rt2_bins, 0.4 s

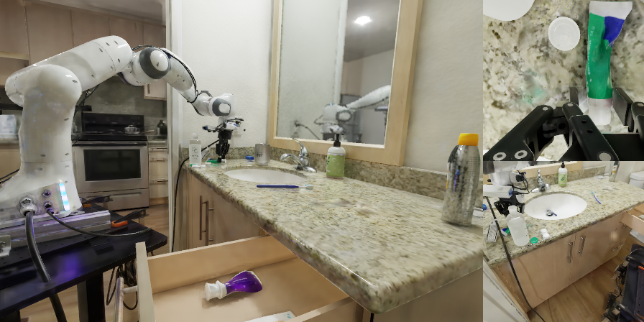R 751 25 20, -8 11 -99, 95 31 -4, 41. Camera -207 -820 192, 80 59 -14, 60 -80 3

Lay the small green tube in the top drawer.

0 128 128 128 128 128 129 251
